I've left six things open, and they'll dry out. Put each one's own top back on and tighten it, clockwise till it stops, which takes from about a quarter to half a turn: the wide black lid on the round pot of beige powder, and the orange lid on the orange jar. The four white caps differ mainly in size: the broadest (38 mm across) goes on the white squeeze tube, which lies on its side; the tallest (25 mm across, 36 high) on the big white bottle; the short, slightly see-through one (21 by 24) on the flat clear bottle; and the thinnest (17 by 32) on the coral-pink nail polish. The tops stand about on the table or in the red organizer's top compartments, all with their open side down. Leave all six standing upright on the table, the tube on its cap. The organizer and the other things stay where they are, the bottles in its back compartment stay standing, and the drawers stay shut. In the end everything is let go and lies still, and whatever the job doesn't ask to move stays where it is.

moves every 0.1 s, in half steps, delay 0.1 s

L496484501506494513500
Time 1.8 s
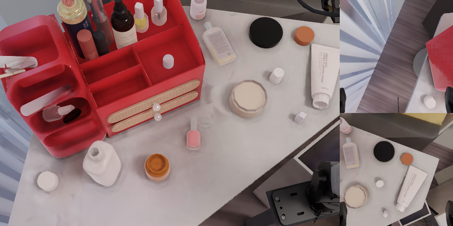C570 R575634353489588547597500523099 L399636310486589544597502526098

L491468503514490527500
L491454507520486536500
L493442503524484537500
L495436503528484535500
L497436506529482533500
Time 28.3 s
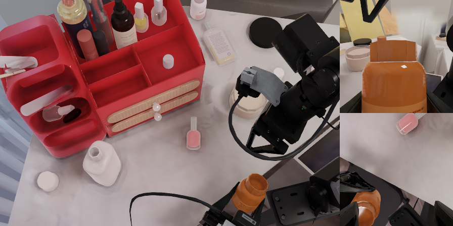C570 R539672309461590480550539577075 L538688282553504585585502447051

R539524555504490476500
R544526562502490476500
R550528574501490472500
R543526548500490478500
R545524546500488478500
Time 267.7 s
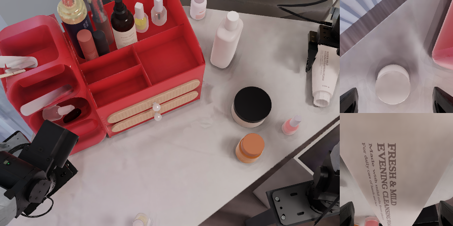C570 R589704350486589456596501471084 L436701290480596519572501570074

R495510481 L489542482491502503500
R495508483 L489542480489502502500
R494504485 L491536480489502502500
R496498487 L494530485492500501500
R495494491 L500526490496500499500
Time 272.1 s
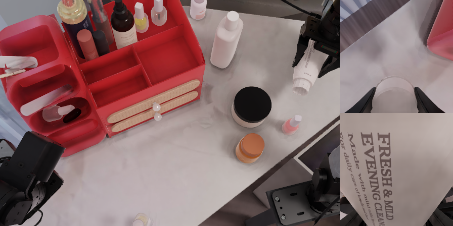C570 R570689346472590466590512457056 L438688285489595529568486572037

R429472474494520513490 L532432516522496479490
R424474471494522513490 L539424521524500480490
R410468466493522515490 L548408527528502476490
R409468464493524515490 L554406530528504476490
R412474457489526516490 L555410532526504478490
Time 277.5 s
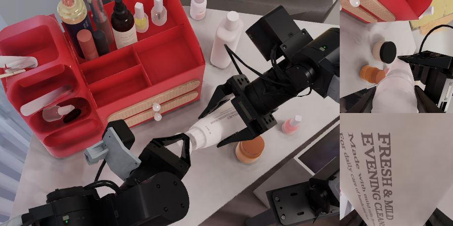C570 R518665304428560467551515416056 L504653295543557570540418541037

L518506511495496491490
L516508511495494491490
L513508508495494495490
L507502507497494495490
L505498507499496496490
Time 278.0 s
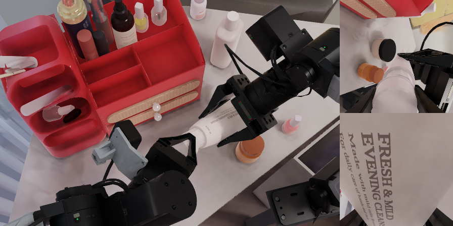C570 R518665304428561468551515415056 L506655296544557570538418543037

R498496498 L503500507
R498496498 L503500507
R498496498 L503500507
R498496498 L503500507
R498496498 L503500507
R498496498 L503500507
R498496498 L503500505
R498496498
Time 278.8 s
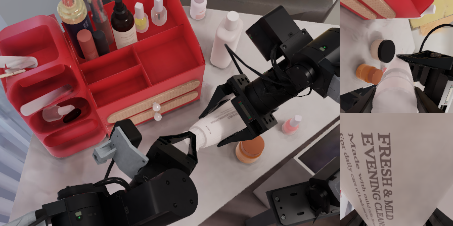C570 R518665304428561468551515415056 L506655297543557570536418544037

R498498500
R498498500
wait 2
L504504501
L509508506
L511510508498500500490
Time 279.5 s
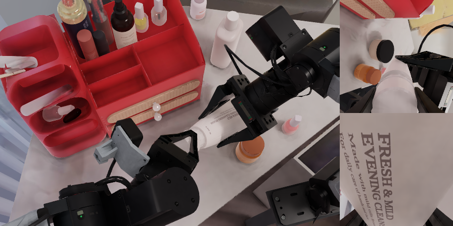C570 R518665304427560467551515415056 L507655297544556570535417544037

L513512508
L513510506
L509510506496500499490
L506506501
L504504501
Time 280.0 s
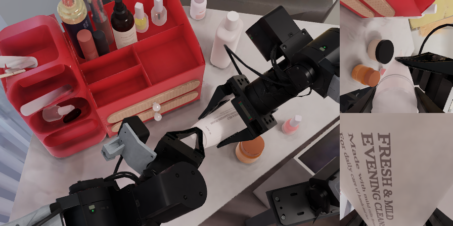C570 R518665303427560466551515416056 L509656299543557570535418545037

R501502504 L502504500
R501502504 L502504498
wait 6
L500502500500502500527
L500502500500502500527
L500502498500502500522
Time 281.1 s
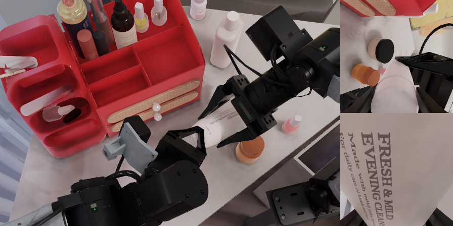C570 R518665304428560467552515416056 L510657299544557569534418546062

hold
L495500503
R498496498 L493498503
R498496498 L496498501497506493500
L496498501490512486500
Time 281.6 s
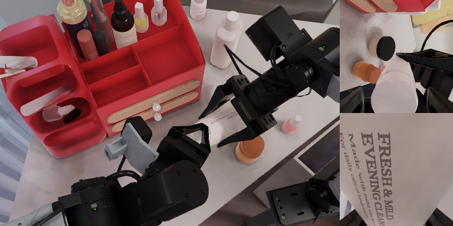C570 R518665304428561467552515416056 L511657298546558567534418547062

L494498499483518479500
L490500490482522477500
L493502485480524476500
L495506481478526476500
L495510481484520485500
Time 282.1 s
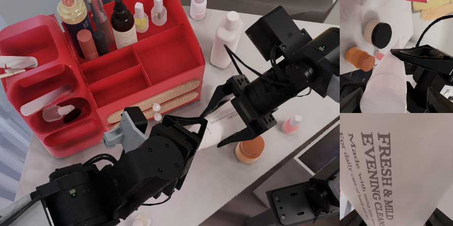C570 R518665304428561467552515416056 L511655300561556555526420553062

L495510481491514492500
L494508485497508495500
L489506492
L487506496
L484504497
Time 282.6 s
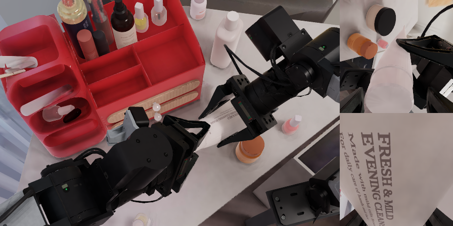C570 R518665304428561467551515416056 L512656298567557548526421556062

L484504497
L484504499
L484504499
L484504499
L484504499
L484504499
L484504499
L488502500
L494502501
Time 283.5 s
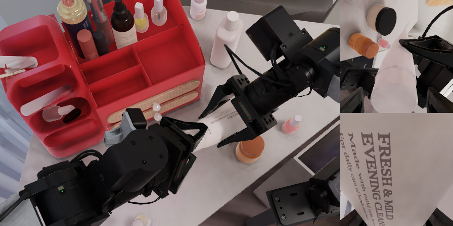C570 R518665304428561467551515416056 L511656297567556548526421556062

L495504503
L497502504
L497502504
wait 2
L495502505
L492502511
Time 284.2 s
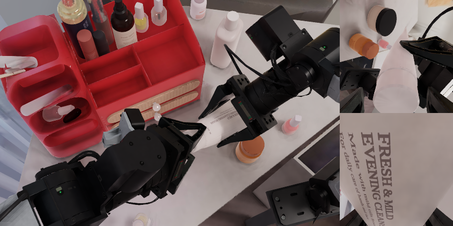C570 R518665304428561467551515416056 L510656297567556549526421555062

L494502509
hold
hold
hold
hold
hold
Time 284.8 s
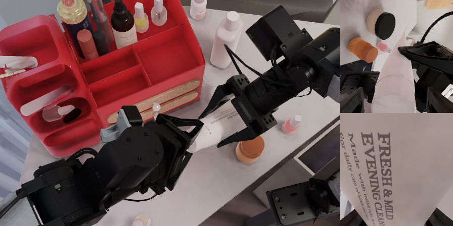C570 R518665304428561467551515416056 L509656299566556550526421555062

hold
hold
hold
L500500500500500500460
L500500500500500500460
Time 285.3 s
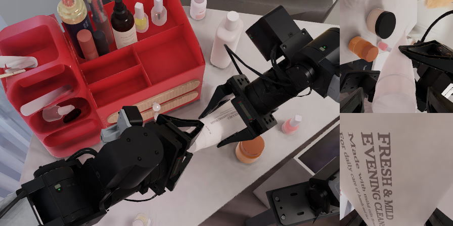C570 R518665304428561467551515416056 L510656299567556549526421555041

L500500500500500500460
L500500500500500500463
L500500500500500500463
L500500500500500500463
L504504503
L510506504
L513510506
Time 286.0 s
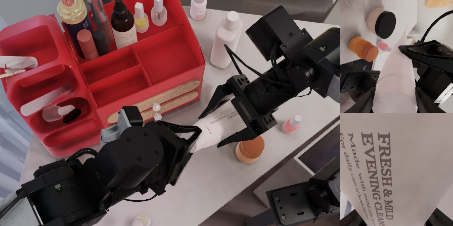C570 R518665304428561467551515416056 L510657299567556549526421555038

L517512509
L517512507
L515510507520516516490
R497496495 L515506505540532529490
R497496495 L514506502555546544490
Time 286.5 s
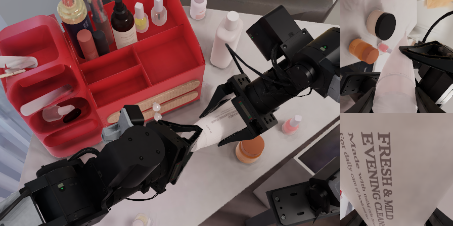C570 R518666304428562469551516415056 L510657299567556550529419551038

R495494495495498503490 L514506502564554552490
R495494493495498505490 L514506502570556555490
R495494493495498505490 L512506500571558557490
R495494493495498505490 L512506500571558559490
R495494491495496505490 L510506502571560559490
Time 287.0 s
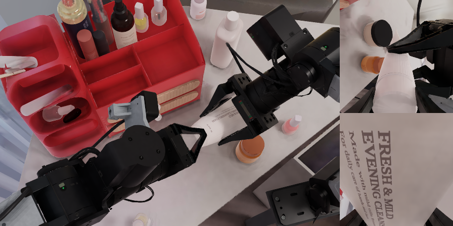C570 R518666305428563469551516415056 L510657300566556551562422505038

R495494491495496505490 L510506502571560559490
R495494491495496505490 L510506500573560559490
R495494491495496503490 L511508498575562561490
R496494489495496503490 L511510498576564564490
R496496489495496503490 L509512497556548550490
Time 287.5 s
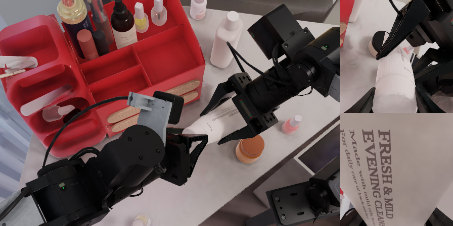C570 R518666305428562470550516415056 L511657300565555552576452455038

R496498489495496503490 L509512497537534535490
R496498487493496503490 L509512497522522524490
R498498486492498501490 L509514497519520521490
R498498486492498501490 L509514495517518519490
R498498486490498500490 L509514495515518519490
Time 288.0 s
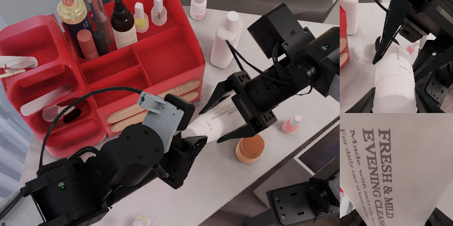C570 R518665306427562471550519416056 L510657300565554553575467442037

R499500484490498500490 L509514495515516519490
R498498486490498500490 L509514495513516518490
R498500486490498500490 L509514495513516518490
R498498486490498500490 L509514495513516518490
R498498486490498500490 L509514495513516518490
R498498486490498500490 L509514495513516518490
R498498486490498500490 L509514495513516518490
R496498485490498500490 L509512497513514517490
R496498485489498502490 L509512497512514514490
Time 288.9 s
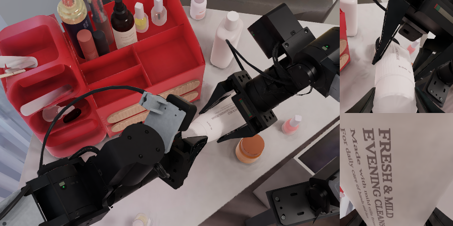C570 R518666306428563471551520416056 L511657300565555553574469441037

R496498485489498502490 L507510495510514514490
R496498485489498502490 L507512495510512514490
R496496485489498502490 L507510495512512512490
R496496485489498502490 L507510495512512512490
R496496485489498502490 L507512495494498499490
R496496485489498502490 L507512495478484484490
R496496485489498502490 L507512495460472471490
R493496491493498503490 L504512499448460461490
R490494496497498506490 L501510504453462466490
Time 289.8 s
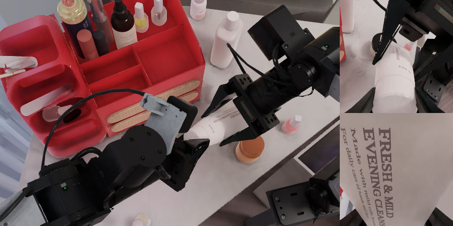C570 R519666304429563468551514415056 L511657299566555551574464443037

R489492502503498509490 L501508508461464469490
R489490502503498509490 L501506508488486490490
R489490502502498511490 L501506508513504508490
R489490502502498511490 L501506508532520524490
R489490502503498509490 L501506508548534537490
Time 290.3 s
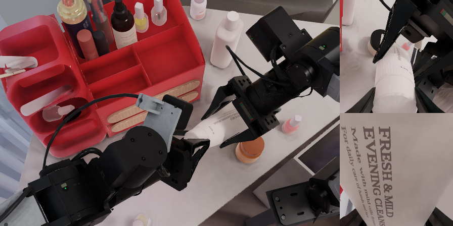C570 R519667304430563468551513415056 L511658299566556551575459448037

R492490499499498508490 L501506506559542545490
R493490495497498508490 L504506503566550552490
R496492489493498505490 L507508497559546547490
R496494487491498505490 L507508497546538538490
R496496485489498504490 L507508495534530528490
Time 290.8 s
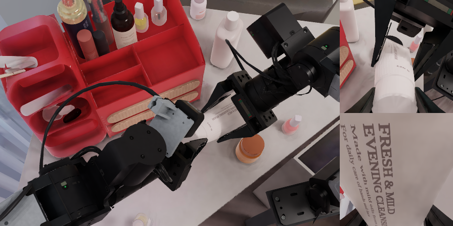C570 R518666306428564472551520416056 L511658301564555554570487430037

R496496485489498504490 L507506495527524521490
R496496485489498504490 L507504495522520516490
R496496485489498504490 L507504495516516513490
R496496485489498504490 L507504495514514511490
R496496485489498504490 L507502495513512508490
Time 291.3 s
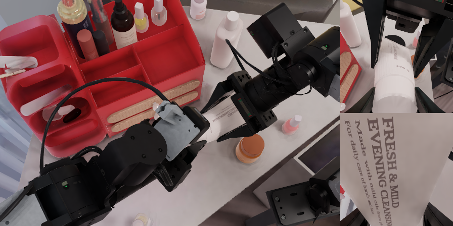C570 R518666306428563472550519416054 L510658300563556554566496425037

R496496485489498504490 L507502495511512508490
R496496485489498504490 L507502495509510506490
R496496485489498504490 L509502495509510506490
R496496485491498505490 L507502497509508506490
R496496485491496505490 L507502497508508503490
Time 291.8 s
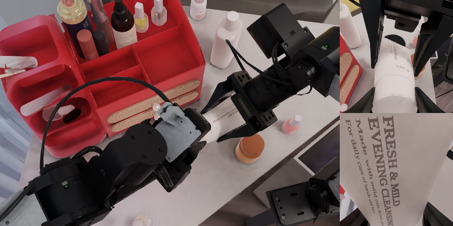C570 R518666306428563471550519416053 L510658300564556553565498424037

R496496485491496505490 L504500499502504500490
R496496487491496505490 L500500500497498495490
R496496487493496505490 L494496497
R494496489493496505490 L491492494
R493494491495496507490 L487490494
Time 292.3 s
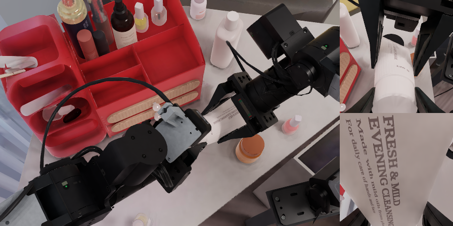C570 R518666305429563470550517415053 L511659300564556552565497424037

R495496491495496505490 L482486489
R497498493 L478482486
L482486489
R502506502 L485490493
R505510507505500497490 L488494498
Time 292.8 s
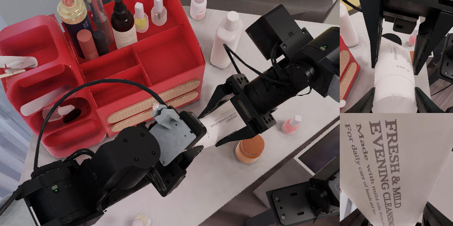C570 R517664303427559466551515415053 L509657298565556551564496423037

R505512507505500497490 L488494498
R505512507507500497490 L488494498
R505512507505500497490 L488494498
R505512507505502497490 L488494498
R505512507505500495490 L488496498
R505514507507502495490 L490496498
R506516511507502493490 L492498501
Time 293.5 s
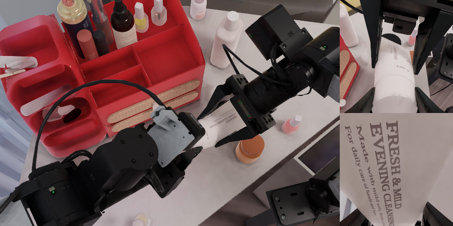C570 R517663303426557465552515416053 L509656297566556551563496423037

R508516512507502493490 L491498503
R508516512507502493490 L493498503
R508516512509502493490 L493498503
R508516512509502493490 L493498503
R508516512509502493490 L493498503
R508516512509502493490 L493498503
R508516512509502493490 L493500503
R508516512507504493490 L493500503
R508516512507504493490 L493500503
R508516512507504493490 L493500503
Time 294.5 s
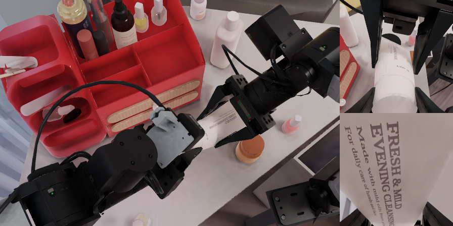C570 R516663302426557464552515416053 L508656297566555551564496423037

R505510507505502495490 L495500503500498500490
R502504502500502498490 L500500502
R500500500500500500490 L502500500
R500500502500500500527
R500500502500500500527
R499502504502502498522
R503508509505502495500 L508486501497500491490
R504512513507504493500 L510484500497502491490
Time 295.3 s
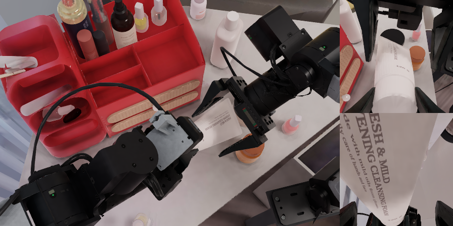C570 R516661301425553461553513416078 L507658297563558552564500423037

R504512513509504493500 L510484500497502491490
R500516512509504493500 L510484500489494484490
R496522511509504493500 L510484500479488478490
R492526511509504493500 L510484500471482471490
R495530507506506491500 L510484500467478468490
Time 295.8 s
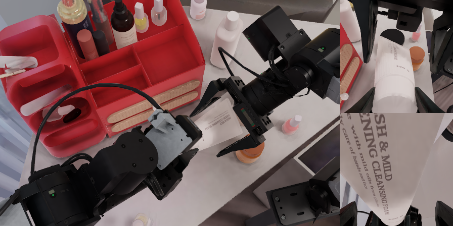C570 R515661301424553461553515417078 L507658297563558552566496425037

R501532508504506489500 L510484500474484473490
R504528511506506489500 L510484500481490479490
R506526513508506489500 L510484500489494484490
R506526513508506489500 L510484500490496486490
R506526513508506489500 L510484500492498488490
